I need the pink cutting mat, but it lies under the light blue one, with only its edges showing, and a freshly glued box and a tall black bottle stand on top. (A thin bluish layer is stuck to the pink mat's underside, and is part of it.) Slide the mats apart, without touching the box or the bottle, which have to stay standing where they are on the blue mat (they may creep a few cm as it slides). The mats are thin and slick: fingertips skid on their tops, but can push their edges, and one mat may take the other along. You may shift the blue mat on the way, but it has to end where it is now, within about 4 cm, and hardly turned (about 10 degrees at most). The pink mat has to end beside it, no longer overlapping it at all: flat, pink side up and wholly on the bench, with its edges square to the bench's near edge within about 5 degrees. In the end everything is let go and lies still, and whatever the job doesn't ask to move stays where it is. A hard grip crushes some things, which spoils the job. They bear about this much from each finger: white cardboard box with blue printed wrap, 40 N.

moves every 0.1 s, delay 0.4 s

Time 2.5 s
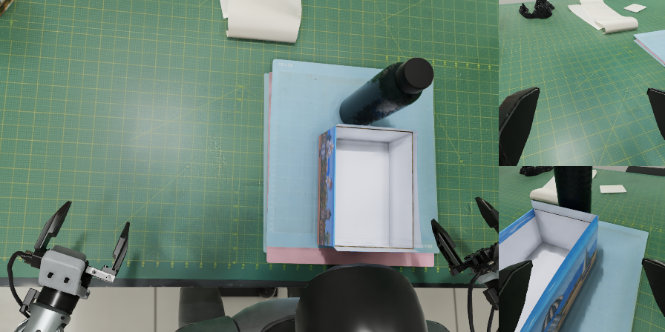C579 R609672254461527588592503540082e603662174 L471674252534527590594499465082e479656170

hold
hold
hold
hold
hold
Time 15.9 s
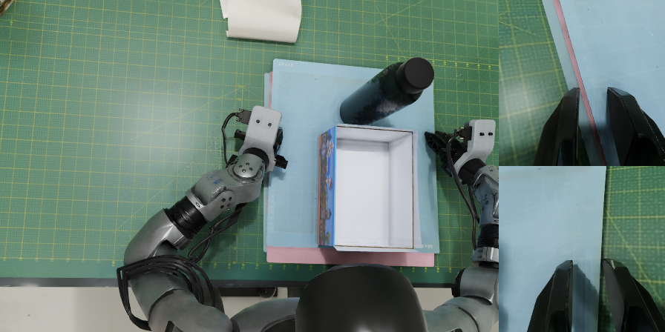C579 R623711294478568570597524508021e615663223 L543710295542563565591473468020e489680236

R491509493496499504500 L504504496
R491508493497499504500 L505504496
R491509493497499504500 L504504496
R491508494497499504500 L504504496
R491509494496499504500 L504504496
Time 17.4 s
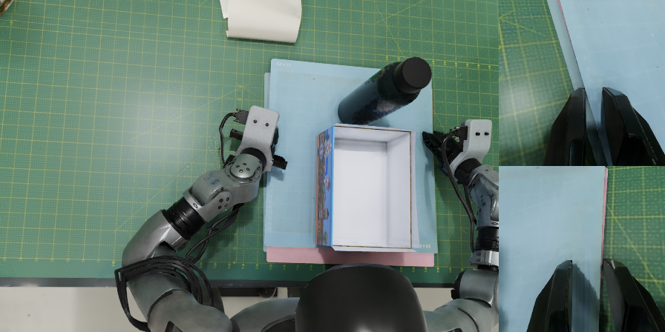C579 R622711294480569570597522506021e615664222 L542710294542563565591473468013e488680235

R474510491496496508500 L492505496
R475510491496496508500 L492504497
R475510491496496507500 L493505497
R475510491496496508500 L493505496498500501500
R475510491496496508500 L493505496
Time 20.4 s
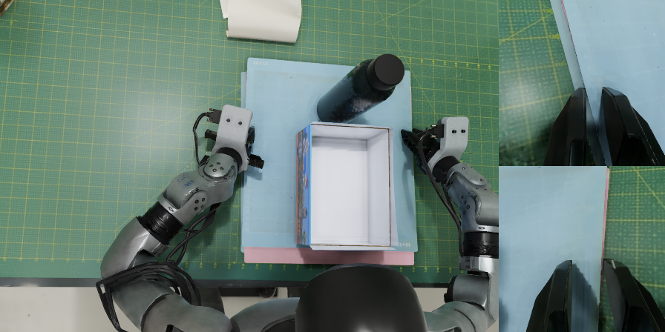C579 R610711294478568570597521509022e614667220 L531710294540565565592472471012e480678232

R466509488496494508500 L484504498498498502500
R468509488495494508500 L487504498498498502500
R467509489496494508500 L486503498
R466509488495494507500 L484503498499498502500
R468509488496494507500 L486503498
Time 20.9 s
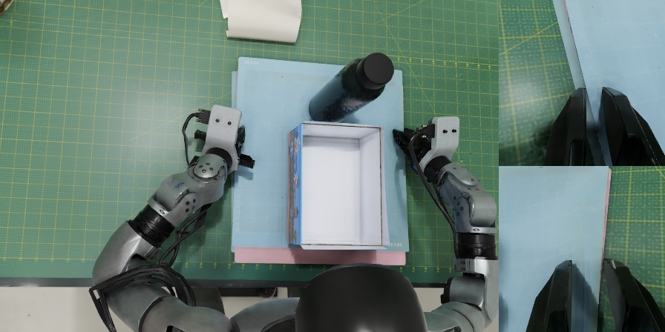C579 R606711294477567570597522511022e613668219 L526710294538565565592472473012e478677231

R467509487495494507500 L486503498
R465508488496493507500 L484504498498498502500
R467509488495493508495 L486504498
R467509488495493508500 L486504498
R465508487495493507500 L484503498
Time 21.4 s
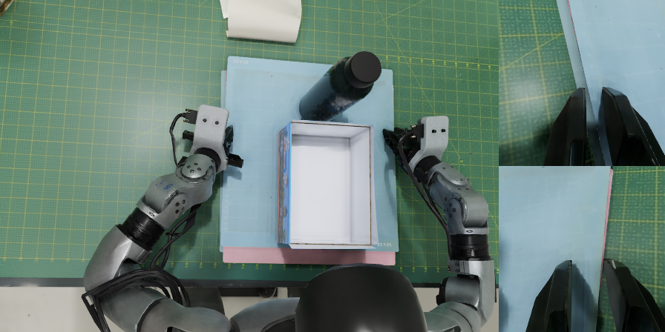C579 R601711294476567570597521513022e612670219 L521710294537566566593473475012e475675229

R467508488496493507500 L486503498
R466508487496493507500 L485503498499497501500
R464508487496493507500 L485503498499497501500
R467508487496493507500 L487503498499498501500
R467507487495493507500 L485503498498498502500
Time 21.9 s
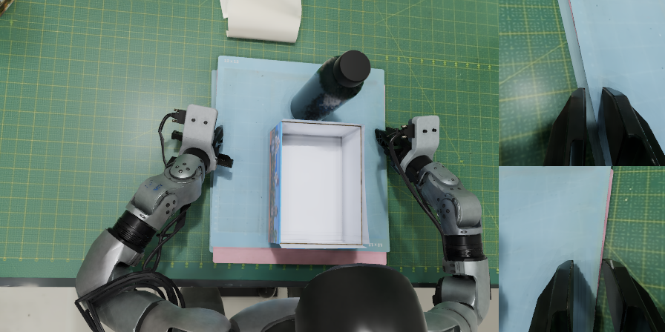C579 R596711294475567570597522515020e611671219 L515710294535567566594474476012e473674227

R465508487495493507500 L485503498
R467507487495493507500 L487503498
R467507487496493506500 L485503498499498502500
R464507486496492507500 L484503498499497501500
R466507487495493507500 L486503499499498502500
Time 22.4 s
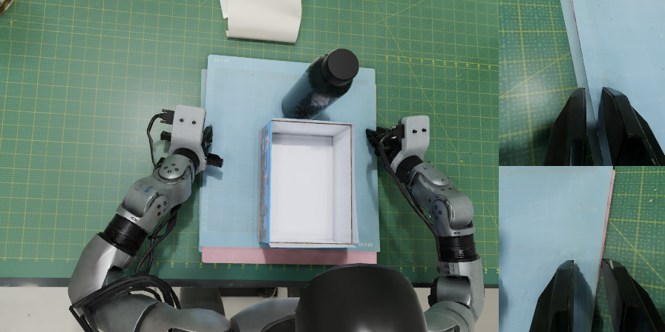C579 R592711294473566570596521516019e610672219 L511710294534567566594474478012e471672226

R466507487495493506500 L485503499499498501500
R464507486495492506500 L483503498498498501500
R466507486496492507500 L485503498499498502500
R466507486496492506500 L485503498498497502500
R465507486496492506500 L484503498499497501500
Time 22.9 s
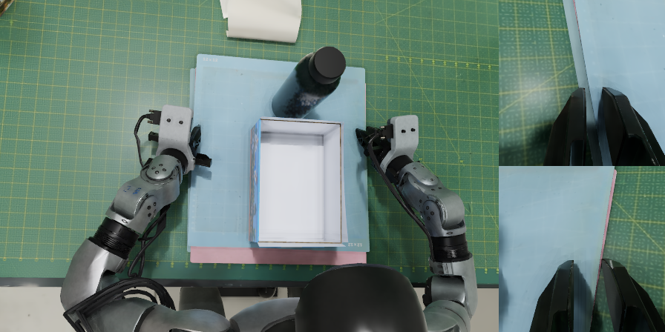C579 R587711294472566570596521518019e608674220 L506710294532567567595475480012e469670224

R467507486495492506500 L486503498
R466507485495492506500 L485503498
R465507485495492506500 L484503498498498502500
R466507485495492506500 L485503498498498502500
R466507485495492506500 L485503498498498502500
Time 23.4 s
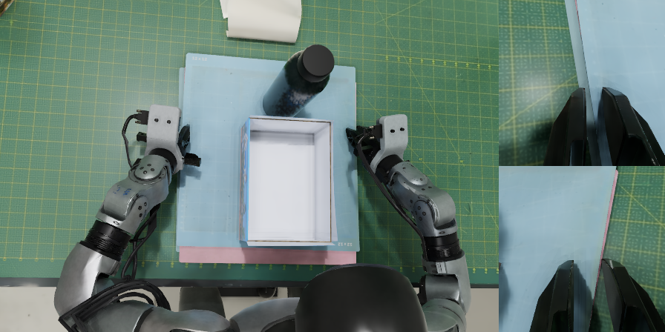C579 R581711295471565570596521520019e606675221 L500710294530568567595475482012e468669223

R464507485495492505500 L483503498
R466507485495492506500 L485503498
R466507484495491505500 L485503498499498501500
R465507484496491505500 L484503498499497501500
R466507484495491505500 L486503498499497502500
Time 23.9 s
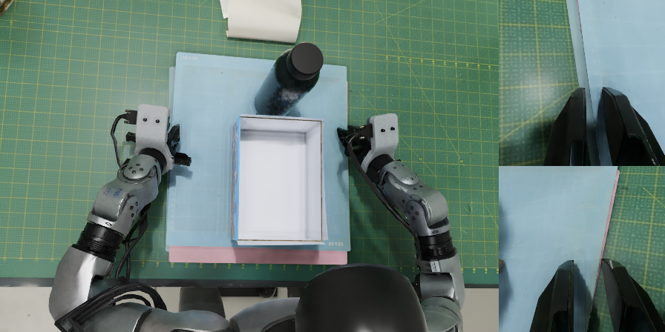C579 R577711295470565570595521521019e604677221 L496710293529569567596476484012e466667222

R465507484495491506500 L484503498499498502500
R464507483495491506500 L483503498499498502500
R466507483495492506500 L485503498
R466506483495492505500 L485503498499498502500
R464506483495491505500 L483503497498498502500
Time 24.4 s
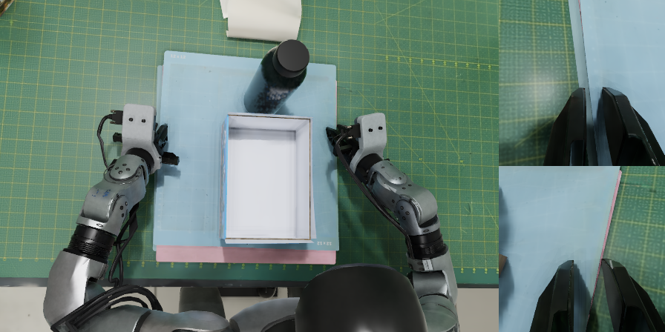C579 R572711295468565570595521524019e602678222 L491710293527569567596475486012e465665221

R465507483495491505500 L484503497498498502500
R465507483495491505500 L484503498499498502500
R464506483495491505500 L483503498
R466506483495491505500 L485503498
R465507482495491505500 L484503497498498502500
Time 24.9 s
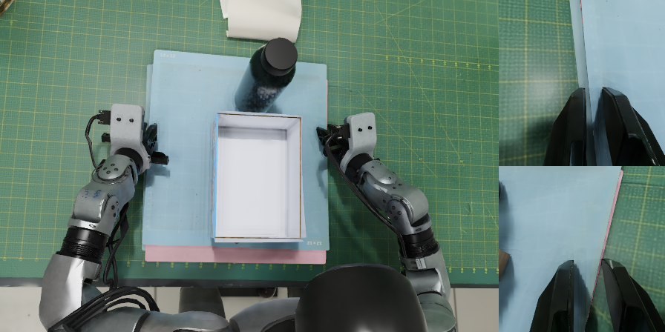C579 R567711295467564569594521525019e600679223 L486710293526569567596476488012e464664220

R464507483495491505500 L483503497498497502500
R466506483495491505500 L485504497498497502500
R466506482495491505500 L485503498
R465506482495491505500 L483503497
R466506482495491505500 L484503497499498502500
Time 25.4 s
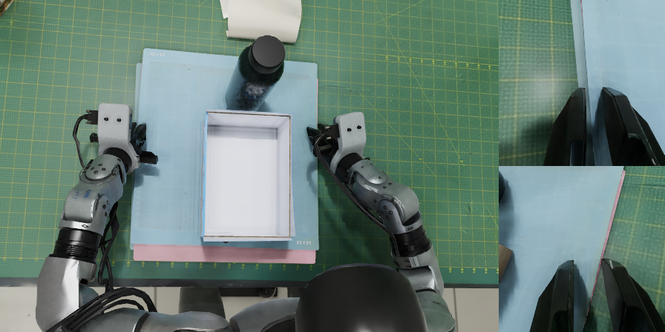C579 R562711295466564569594521527019e597680224 L481710293525570567597476489012e464663220

R465506482495490505500 L484503497499498503500
R465506482495490504500 L483503497499498502500
R467507482495491504500 L485504497498498502500
R466506481495491504500 L484503497498498502500
R465506481495491504500 L483503497498498502500
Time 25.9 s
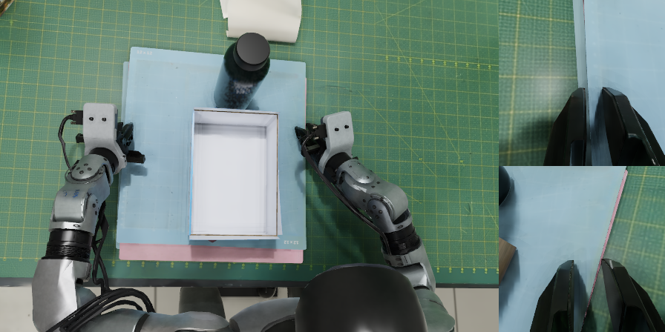C579 R556711295464563569593521529019e594681226 L476710293523570568597476492012e463661220

R467506481495490504500 L485504497498498502500
R466506481495490505500 L484503497499498502500
R464506481495490504500 L483504497498498502500
R467506481495491504500 L485504497498498503500
R466506480495491504500 L484504497498498502500
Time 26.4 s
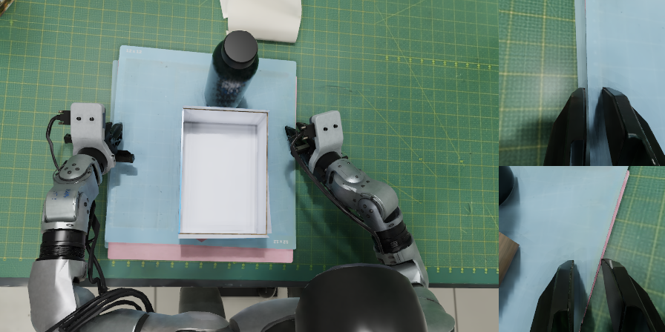C579 R551711295463563568593521531019e592682227 L470710293521571568597477494012e463661220

R466506481495491504500 L484503496
R467506481495490504500 L485504496498498502500
R468506480495490504500 L485504496498498503500
R468506480495491504500 L486504496498499502500
R467506480495491504500 L485504496498499502500
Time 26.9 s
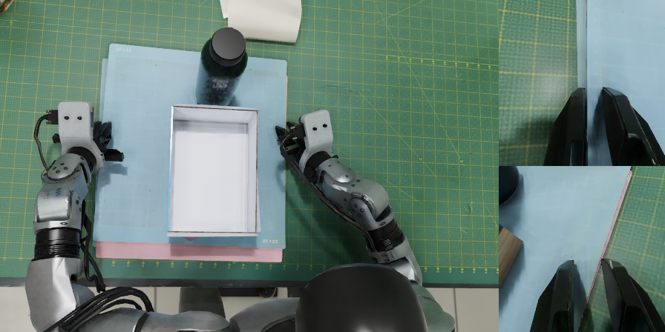C579 R546711295462562568592521533019e589682228 L466710293520571568597477496012e463660221

R467506480495490503500 L485504496498498502500
R469506480495490503500 L486504496498498502500
R469506480495491503500 L487504496498498502500
R470506480494491504500 L488504496498499502500
R471506480494491503500 L488504496498499502500
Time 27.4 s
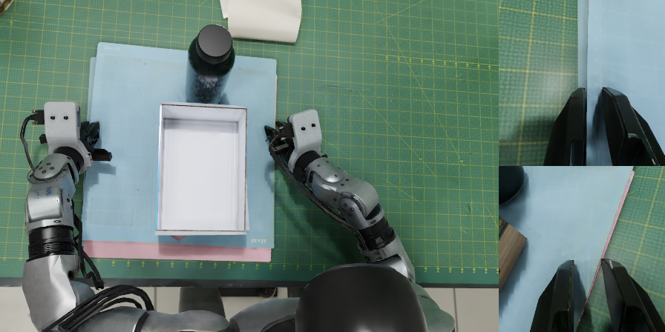C579 R541711295460562568591521535019e586682229 L461710293518571568597478497012e463659222

R472506479495491503500 L490504497
R472506479495491503500 L490504497
R473506480495491503500 L491504497
R473506480494491503500 L491504497499499502500
R474506480495491503500 L492504497
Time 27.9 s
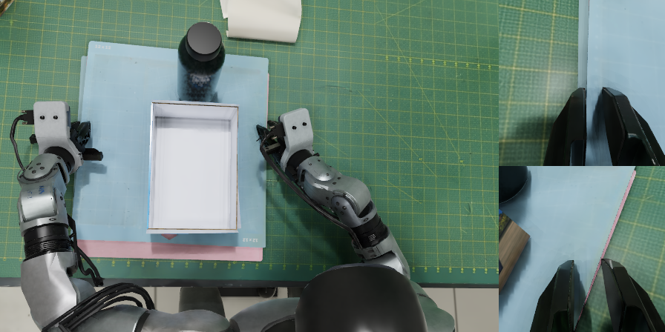C579 R538711295459562567591521536019e584682230 L457710293517572568598478498012e463659223

R474506480495491503500 L492504497499499502500
R474506480495491503500 L492504497
R474506479495492503500 L492504497498498501500
R474506479495492503500 L492504497
R474506479495492503500 L493504497
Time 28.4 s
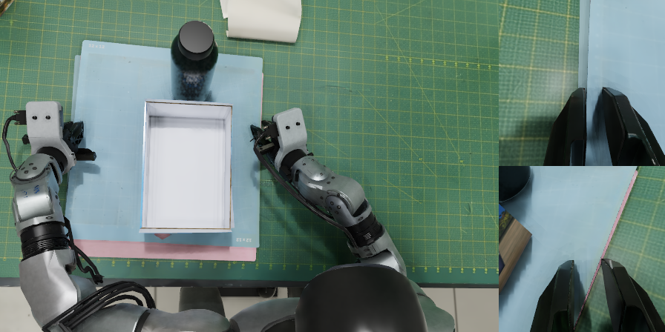C579 R535711295458561567590521538019e582682231 L454710293516572568598479499012e463659223

R474506480495491503500 L492504497
R476506480494491503500 L494504498
R478506480494491502500 L496504498
R480506480494492502500 L498504498
R480506479495492503500 L499504498
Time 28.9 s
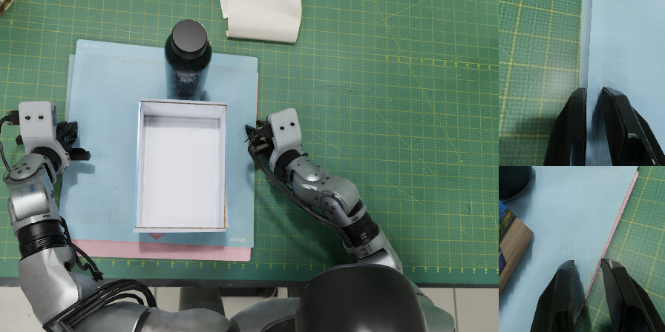C579 R532711295457561567590521538019e581682231 L451710293515572568598479501012e463659224

R480506480495492503500 L499504498
R480506480495492503500 L499504498
R480506479494492503500 L498504498
R480506479494492503500 L498504498
R480506479494492503500 L498504498
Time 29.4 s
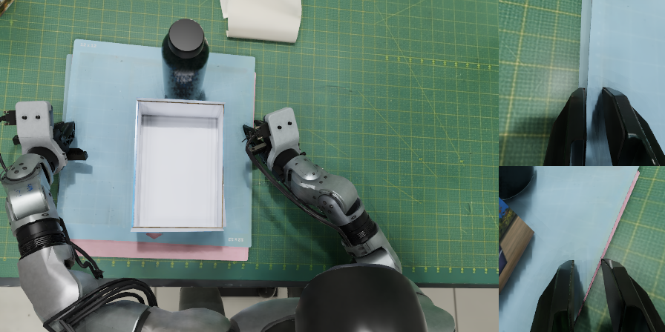C579 R531711295457561566590521539019e580682231 L451710293515572568598479501012e464659225

R485506481494493503500 L503506498
R489506481494493503500 L507509498
R490506481494493503500 L508509498
R493506483494494502500 L511508498
R497506486495495502500 L514508497
R498506486495496501500 L516508497498502499500
R500506488495497501500 L518508497498503498500
R502506490496498500500 L520508497498503496500
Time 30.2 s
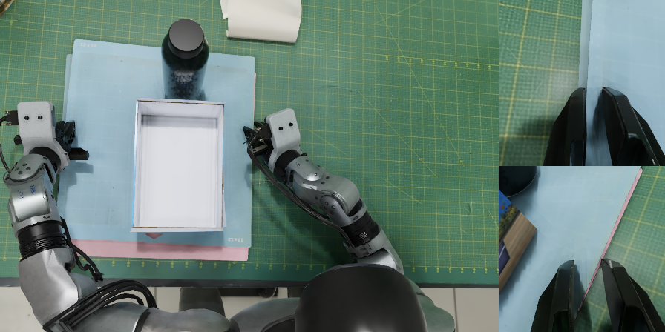C579 R531711294455561565588523541018e581682231 L451710293512572569598482502012e463659224

R503506491496498500500 L522508497498503495500
R502506491497498500500 L522508497498504494500
R502506492497499500500 L522508497498504494500
R502506493497499500500 L523508497498504494500
R503506493497499499500 L523508497498504494500
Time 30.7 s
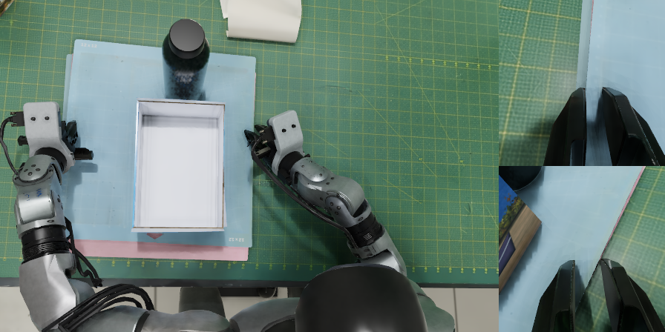C579 R532711292451561562587525543017e583682231 L451710293507572569599487504012e463659222

R504506493497499499500 L524508497498504493500
R503506493497499499500 L524508497498504493500
R502506493497499500500 L522508497498504493500
R502506493497499500500 L522508497498504494500
R502506493497499500500 L523508497498505493500
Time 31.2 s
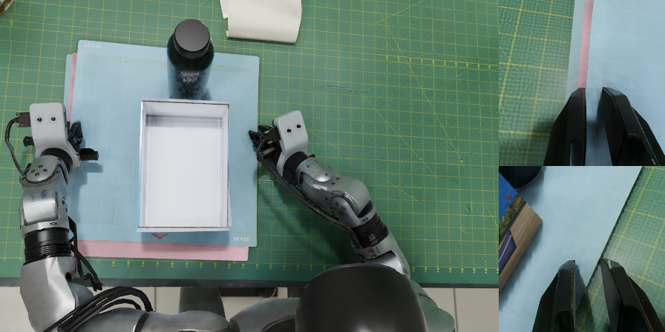C579 R534711292451561562587526543017e584682230 L453710293506572569599488504012e463659221

R503506493497499499500 L524508497498505493500
R503506494497500499500 L524508497498504493500
R504506494497500499500 L524508496498504494500
R502506493497499500500 L523508496498504494500
R501506493497499500500 L521508497498504493500
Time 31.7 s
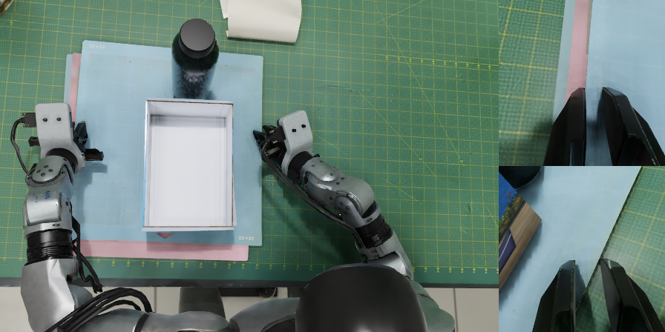C579 R536711292451561562586526543017e586682230 L455710293506572569599488504012e462659220

R498506493497499500500 L519508497498504493500
R498506493497499499500 L518508497498504493500
R498506493497499499500 L518508497498504493500
R498506492497499500500 L518508497498504493500
R498505493497499500500 L517508497498504493500
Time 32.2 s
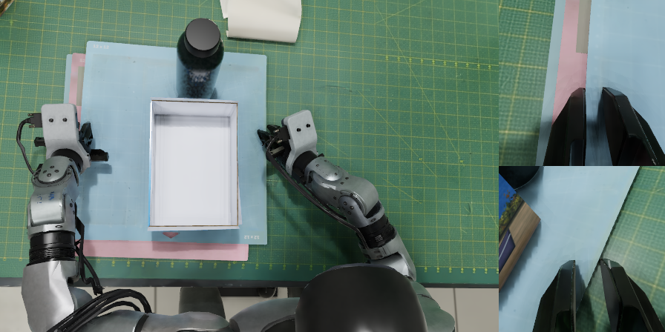C579 R538711293451561562587526542017e587682230 L457710293506572569599488503012e462659220

R497505493497499500500 L517508497498504493500
R498506494497499499500 L517508497498504494500
R498505494497498499500 L517508496498504494500
R498505494498498499500 L517508497498504494500
R503505492497499499500 L523508497499504494500
R509505492 L529509496498505494500
R509505492 L529508497499505493500
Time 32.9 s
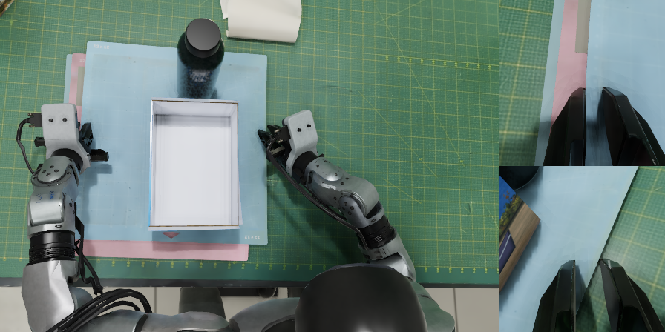C579 R538711293452561563587527541017e587682229 L457710293507572569599487503012e462659220

R511505492497501499500 L531508497498506492500
R513505491497502499500 L533508498498506492500
R511505491 L532508498498506493500
R512505491 L532508498498505493500
R513505490498501499500 L533508498498506493500
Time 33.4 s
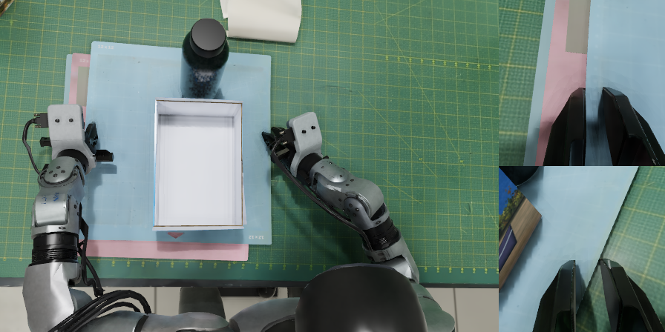C579 R540711292452562562587527541017e588682228 L459710293507572569599488502013e462660219

R511505491 L531508497498506492500
R511505491 L532508497498506492500
R513505491497500499500 L534508498498506493500
R511505491497501499500 L532507497498506493500
R512505491497501499500 L532507497498506493500
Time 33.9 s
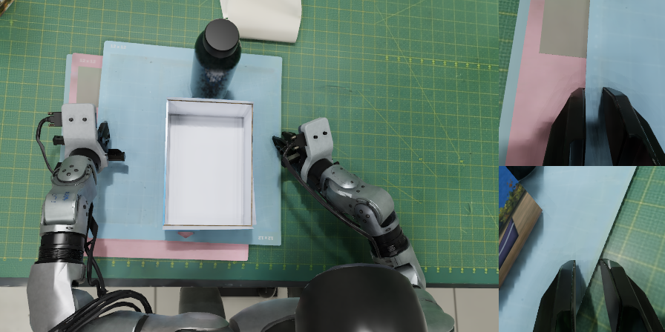C579 R545711290453562563588527539017e591682225 L465710293508571569599488500013e463661219

R513505490497501499500 L534507497498506493500
R511505491 L531507497498506493500
R511505491 L532507497498506493500
R513505490497501499500 L533507497498506493500
R511505491 L531507496498506493500
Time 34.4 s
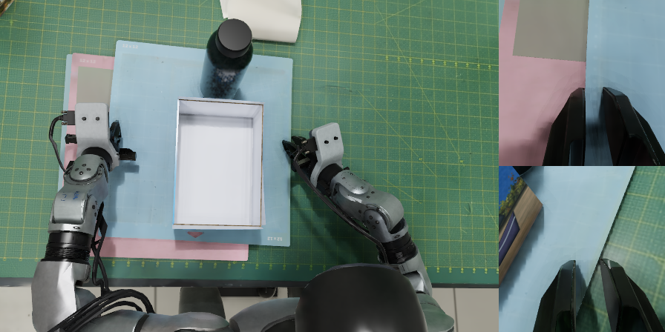C579 R550711288455563564589527537016e594682222 L470710294510571570599488499013e463662219

R512505491497501499500 L532507496498506493500
R513505491497501499500 L534506496498506493500
R511505491 L532506496497506493500
R512505491 L532506496497507493500
R513505490497501500500 L534506496497507493500
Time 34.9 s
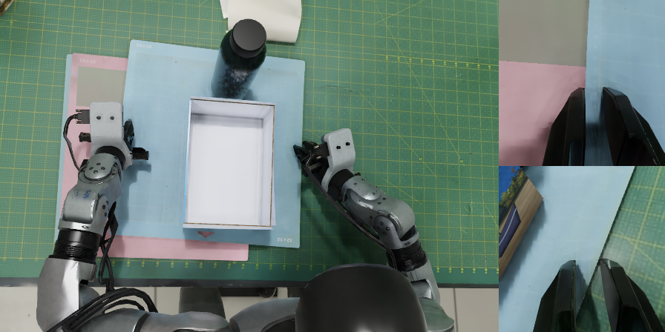C579 R555711286456563564590527535016e597682219 L475710295511570570599487497013e464663220

R511505491 L532506496498506493500
R511505491497502499500 L532506496498506493500
R513505490497501499500 L534506496498507493500
R511505491 L532506496498507493500
R512505491497501499500 L533505496498507493500
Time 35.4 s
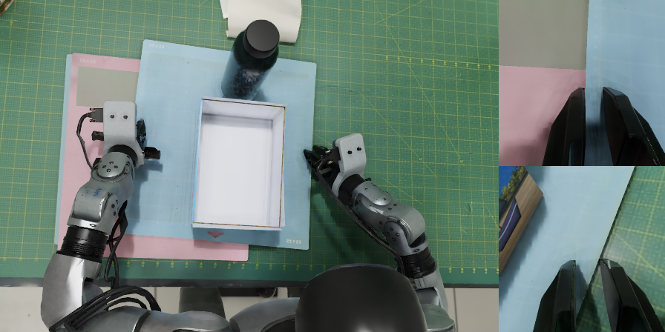C579 R561711284458564564590527533016e600681216 L480710295513571570599487495013e465665221

R512505491497501500500 L534505496498507494500
R511505491 L532505495498507494500
R512505492497501499500 L533505495498507494500
R513505491497502499500 L535505494498507493500
R511505492497501499500 L533505494497507493500
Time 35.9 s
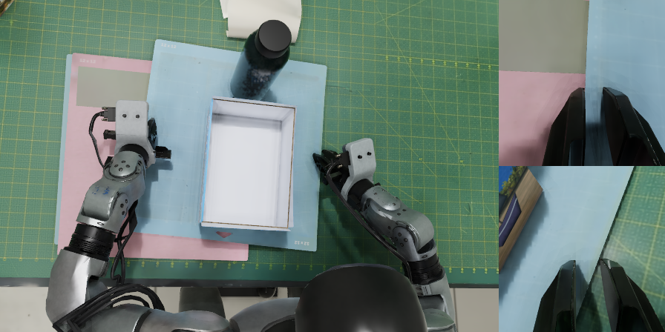C579 R565711282459564565591527531016e602680213 L485710296514570570599486494013e466666222

R512505493497501500500 L533505493497507493500
R514505493497501500500 L535505492497508494500
R512505494 L533505492498507493500
R513505495498502499500 L534505491498508493500
R514505494497502499500 L535504492498508493500
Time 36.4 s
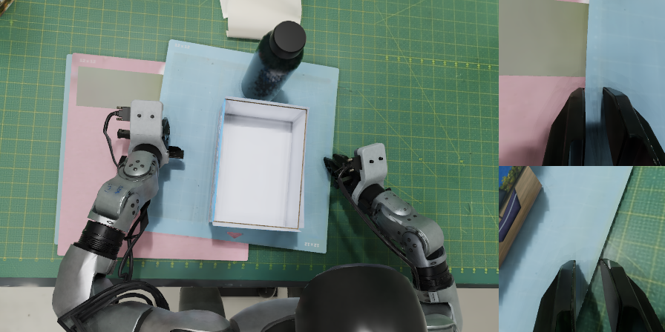C579 R570711280461565565592526529016e605679210 L491710296516570570599486492013e467668223

R513505494497502499500 L533504492498508494500
R513505494497502500500 L534504491497508494500
R514505494497502500500 L535504491498508494500
R512505495 L533504491497507493500
R513505495497502500500 L534504491498508493500
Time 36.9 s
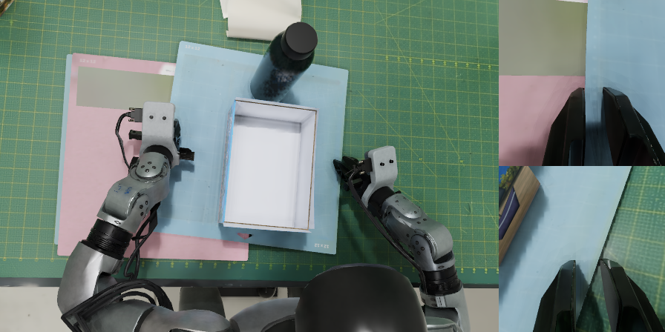C579 R575711279462565566593526527016e607677208 L496710296517569570598485490013e468670224

R514505494497502500500 L535504491498508494500
R513505494497502500500 L534504491498508493500
R513505494497502500500 L534504491497508494500
R514505494497502500500 L535503491497508494500
R513505494497501500500 L534504491497508494500
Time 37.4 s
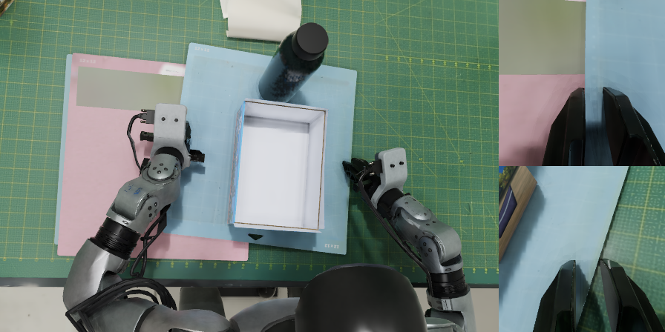C579 R580711278464566566593526525016e608676207 L501710295518569570598485489013e470672224

R514505494497502500500 L534503490498509493500
R515505494497502500500 L536503490498509493500
R513505494498502499500 L534503490498508494500
R513505494498502499500 L534503490498508494500
R512505494497502500500 L533503490498509494500
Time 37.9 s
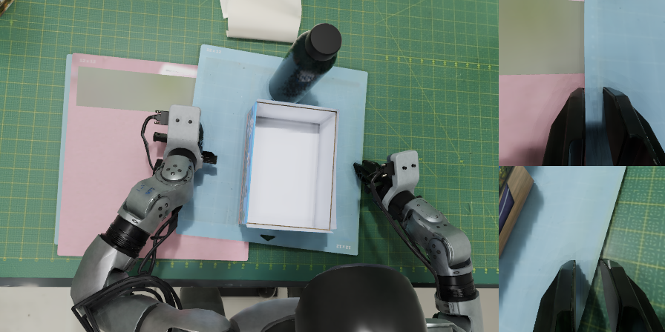C579 R585711278465566566594526523016e610674205 L506710295519569570598485487013e472674226

R513505494497502500500 L534503490498509494500
R513505494497502500500 L534503490497509494500
R512505494497502499500 L533503490497508494500
R512505494497501499500 L533503490497509494500
R510505494 L531502490498508493500
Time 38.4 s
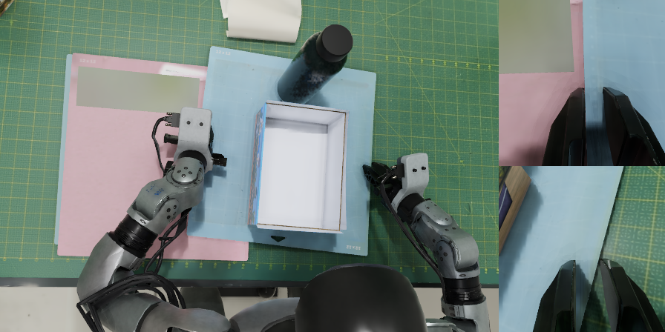C579 R590711277467566567594526521017e611672203 L511710294521569570598485486013e474675226

R510505494 L531503490498508493500
R509505494498502500500 L530502490498508494500
R509505494497502500500 L530503490498508494500
R508505495497502500500 L529503490497509494500
R507505495497501500500 L529502490498508494500
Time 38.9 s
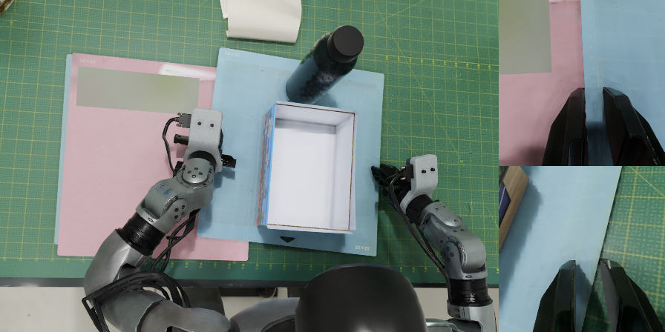C579 R594711276468567567595526519017e613671203 L515710294522569569598485484013e476676228

R507505495 L528503490497508494500
R508505494 L529502490497508494500
R508505494 L529503489497509494500
R508505494497502500500 L529502489498508494500
R507505494497502500500 L529502489498508493500
